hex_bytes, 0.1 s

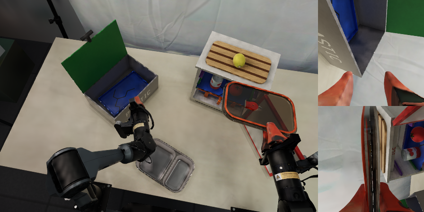R 316 616 219, -1 17 99, -13 98 -17, 14. L -82 795 385, -15 37 92, -26 -91 32, 35. Camera 970, 0 90 43, 100 0 0

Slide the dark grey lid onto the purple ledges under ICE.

77684185482C76B86BFFF7E47EE7627E274B834A2B
